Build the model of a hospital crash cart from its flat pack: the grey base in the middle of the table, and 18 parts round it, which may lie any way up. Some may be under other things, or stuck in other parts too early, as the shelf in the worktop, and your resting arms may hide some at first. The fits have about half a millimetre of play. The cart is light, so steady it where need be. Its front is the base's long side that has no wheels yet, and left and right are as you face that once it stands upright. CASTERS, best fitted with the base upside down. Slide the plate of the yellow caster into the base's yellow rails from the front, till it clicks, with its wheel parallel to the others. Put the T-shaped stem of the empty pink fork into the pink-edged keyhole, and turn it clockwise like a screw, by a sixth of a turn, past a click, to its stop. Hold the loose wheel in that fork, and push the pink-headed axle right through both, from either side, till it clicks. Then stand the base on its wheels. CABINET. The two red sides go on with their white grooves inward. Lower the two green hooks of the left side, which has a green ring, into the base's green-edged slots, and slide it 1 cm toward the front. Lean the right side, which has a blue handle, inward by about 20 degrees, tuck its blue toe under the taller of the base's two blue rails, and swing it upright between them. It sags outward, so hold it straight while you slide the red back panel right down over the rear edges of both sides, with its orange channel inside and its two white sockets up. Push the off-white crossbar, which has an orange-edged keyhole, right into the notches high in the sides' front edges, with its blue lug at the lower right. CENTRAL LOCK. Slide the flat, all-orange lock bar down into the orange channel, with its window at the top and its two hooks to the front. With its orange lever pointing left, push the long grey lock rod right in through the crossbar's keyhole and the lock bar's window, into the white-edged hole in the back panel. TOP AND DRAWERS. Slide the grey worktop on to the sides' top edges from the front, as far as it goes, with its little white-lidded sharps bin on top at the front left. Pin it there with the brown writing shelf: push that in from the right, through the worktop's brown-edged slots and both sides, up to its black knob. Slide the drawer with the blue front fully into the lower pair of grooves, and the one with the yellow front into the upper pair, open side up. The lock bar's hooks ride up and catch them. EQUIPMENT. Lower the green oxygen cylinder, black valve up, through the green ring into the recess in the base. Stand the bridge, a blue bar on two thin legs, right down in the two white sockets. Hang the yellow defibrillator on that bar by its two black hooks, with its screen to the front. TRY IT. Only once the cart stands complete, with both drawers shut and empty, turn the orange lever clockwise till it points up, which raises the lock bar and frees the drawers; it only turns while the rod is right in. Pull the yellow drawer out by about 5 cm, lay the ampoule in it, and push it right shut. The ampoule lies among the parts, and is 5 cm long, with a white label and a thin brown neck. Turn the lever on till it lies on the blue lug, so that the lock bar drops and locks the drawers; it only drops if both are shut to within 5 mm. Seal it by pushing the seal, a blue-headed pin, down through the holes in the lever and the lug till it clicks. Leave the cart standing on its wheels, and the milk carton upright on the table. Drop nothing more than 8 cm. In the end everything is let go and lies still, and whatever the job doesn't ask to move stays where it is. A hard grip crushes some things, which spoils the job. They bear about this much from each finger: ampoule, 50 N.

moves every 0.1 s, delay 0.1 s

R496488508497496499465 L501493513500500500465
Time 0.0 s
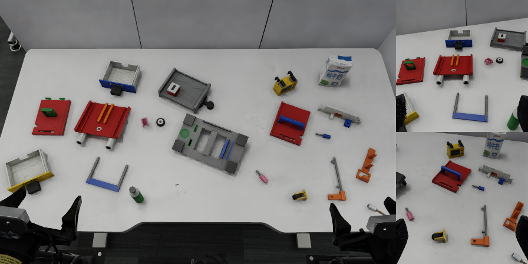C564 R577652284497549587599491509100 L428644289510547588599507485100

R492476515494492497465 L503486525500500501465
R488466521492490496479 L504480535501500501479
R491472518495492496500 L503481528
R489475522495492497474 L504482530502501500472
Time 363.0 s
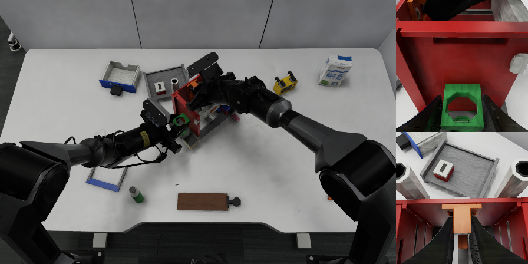C564 R497673366454571553576500565013 L488686349566549557565500424032

R501509497
R501509497
R501509497
R501510496498499498490
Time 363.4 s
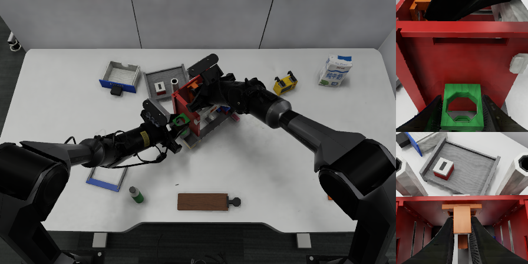C564 R497675366454571553576501566013 L488686349566549557565500424032

R501506497
R500502498499500499490
R500502498
R500502498
R500502498
R500502498
R501502498
R501502498
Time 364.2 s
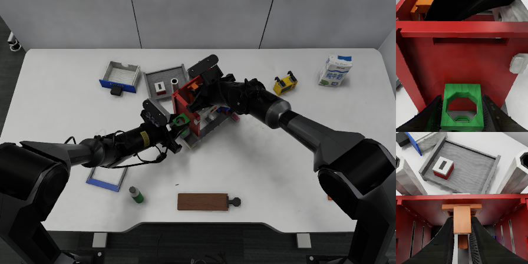C564 R497675366454571553576501565013 L488686349566549557565500424032

R501502498
R500502498
R500502499
R501502499
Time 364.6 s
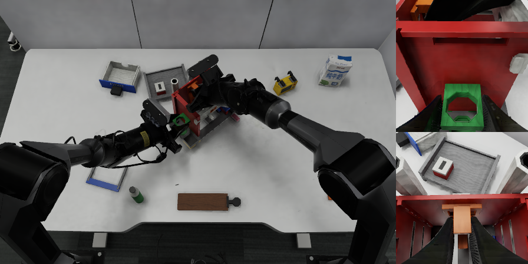C564 R497675366454571553576501565013 L488686349566549557565500424032

R501502499
R500502499
R500501499
hold
R500501499500499500514
R500501499500500500512
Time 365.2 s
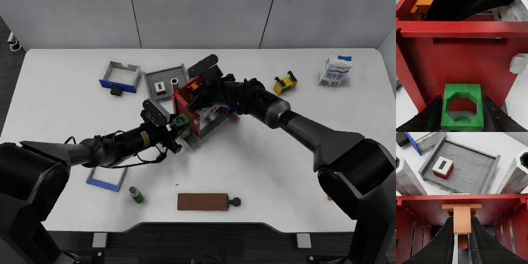C564 R497675366454571553576501565014 L488686349566549557565500424032

R500501500500500500509
hold
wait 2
R503493497
R507488493
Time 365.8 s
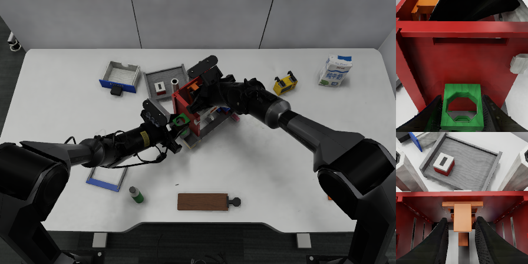C564 R497676365454573551575501566024 L488686349566549557565500424032

R511481488
R512475486502500502500
R516466485504500503508
R518458486505501503508
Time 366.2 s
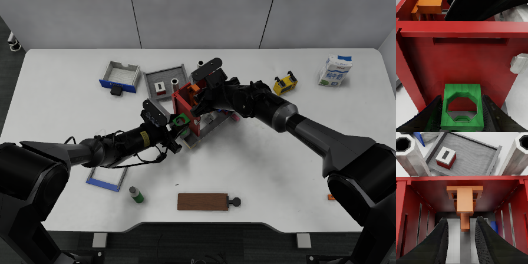C564 R500673361454573551575501566026 L488686349566549557565500424032

R528462490505503502525
R538470493503506501522
R541479496502507499511
R544485496501507498512
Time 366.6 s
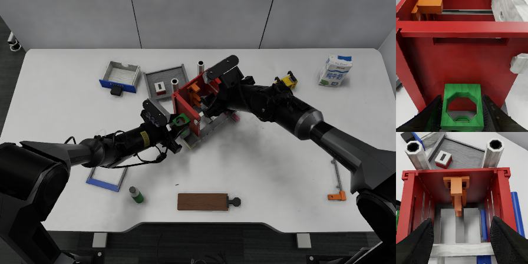C564 R509664356455571554577501564052 L488686349566549557565500424032

R545488496500507498511
R547490495500508498506
R547491493500508497500
R546492491500508497500
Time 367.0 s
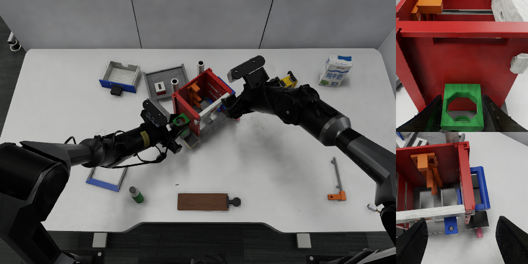C564 R521663355461573555582500558062 L488686349566549557565500424032

R545493491500508497500
R545494489499508497500
R545495487499509497500
R545496486499509497500
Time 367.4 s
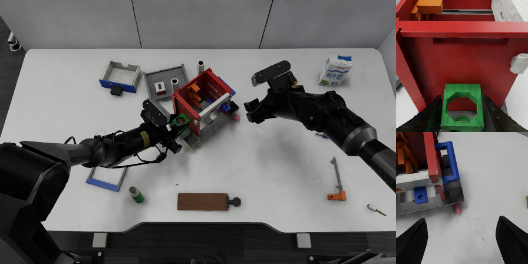C564 R537663350469577556587498549063 L488686349566549557565500424032

R544497484499509497500
R543498482499509497500
R542498481499509497500
R541499479499509496500
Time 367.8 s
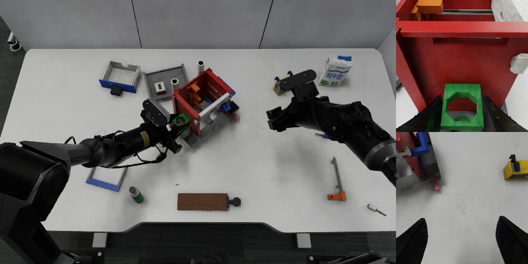C564 R551664344477580556591497541063 L488686349566549557565500424032

R540500477499509496500
R540501476498509497500
R538503475498510497500
R537504474498510497500
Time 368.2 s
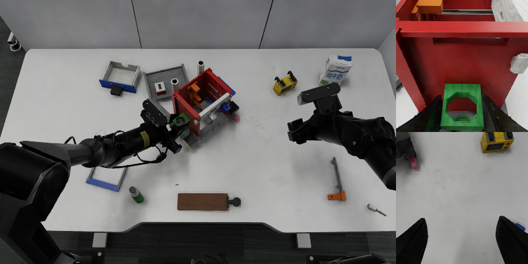C564 R563666336486582555595495531063 L488686349566549557565500424032

R535504473498510497500
R534505471498510496500
R533506469498510496500
R532507469498510496500
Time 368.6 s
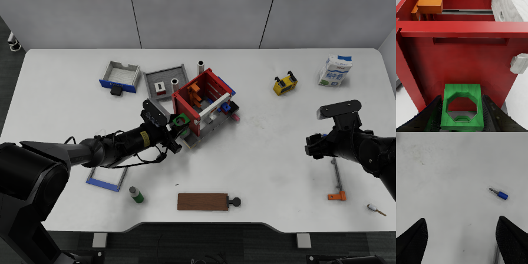C564 R573668327493585553597494523063 L488686349566549557565500424032

R530509468497510497500
R528511467497511497500
R527512466496511497500
R524515466495510497500
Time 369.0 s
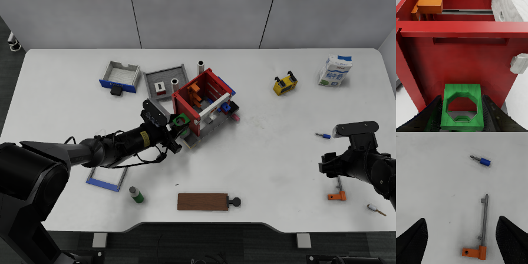C564 R583673315503588548599491511063 L488686349566549557565500424032

R522517466494510497500
R520519466493509497500
R515525470489507499500
R510527475487505500500
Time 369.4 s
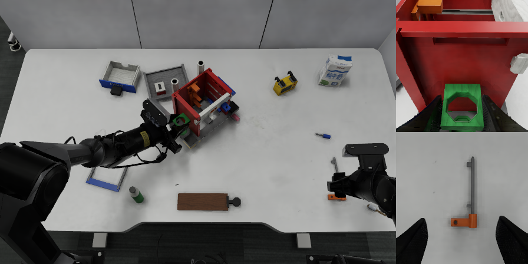C564 R589680303509592539599490501063 L488686349566549557565500424032

R506524481488503500500
R504523489491502500500
R504521495494501500500
R504518500496501500500
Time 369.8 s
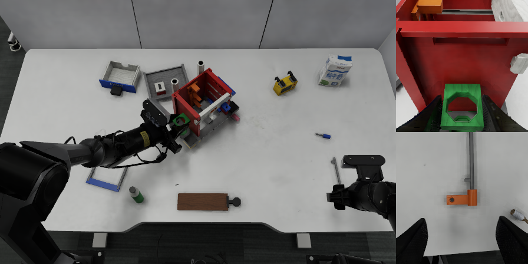C564 R590688297509596527600491499063 L488686349566549557565500424032

R503514503
R503511504500500499500
R503510504
R503509504500500499500
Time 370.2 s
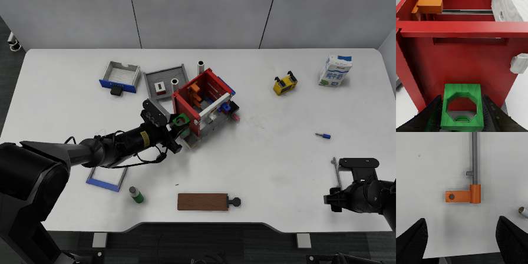C564 R590693296509597522600491499063 L488686349566549557565500424032

R503508504
R502508504500500500500
R502506503
R502503503
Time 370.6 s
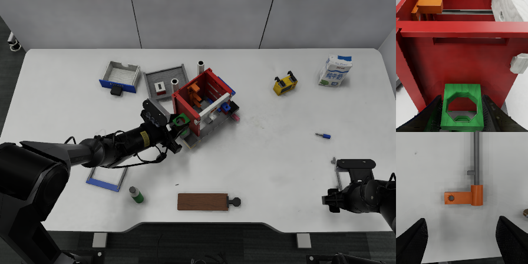C564 R591697296508598520600492499063 L488686349566549557565500424032

R502501503
R502500503
R502499503
R502499503
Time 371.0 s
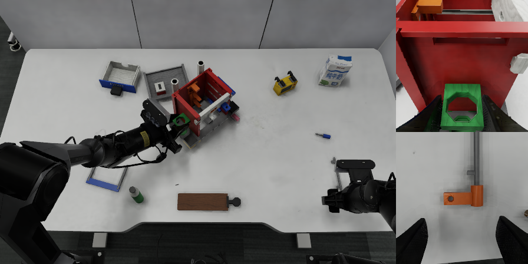C564 R591697296508598520600492499063 L488686349566549557565500424032

R501499503
R501499502
hold
hold
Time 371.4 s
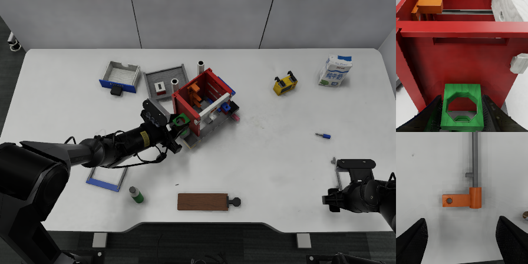C564 R591697297509597521600491499063 L488686349566549557565500424032

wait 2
R500507504
R501513506
R501516507
R500512505
R501510503
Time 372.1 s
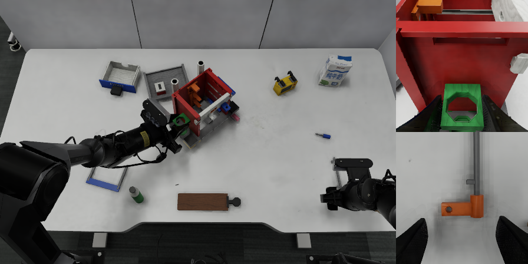C564 R591700298508597521600492499063 L488686349566549557565500424032

R501509502
R500510501
R501510501
R501510500
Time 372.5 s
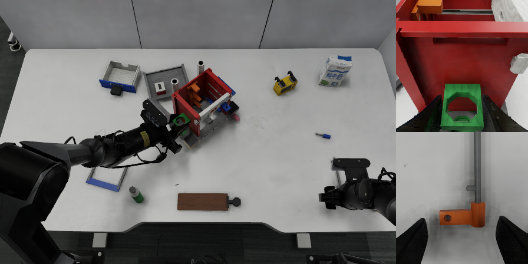C564 R592704300509597521600492499063 L488686349566549557565500424032

R501509501
R501507500
R501505499
R500502499
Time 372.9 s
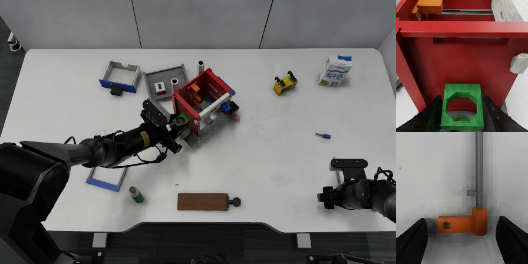C564 R592706300509597521600491499063 L488686349566549557565500424032

R500501498
R500501498
R500501498
R500501498
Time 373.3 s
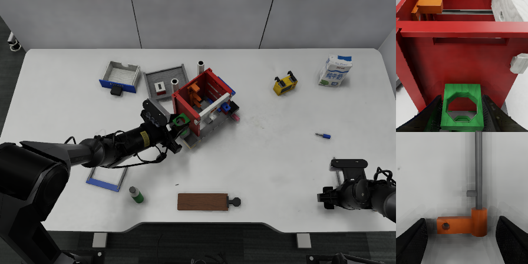C564 R592706300509597521600491499063 L488686349566549557565500424032

hold
hold
hold
hold
R500500500501500500460
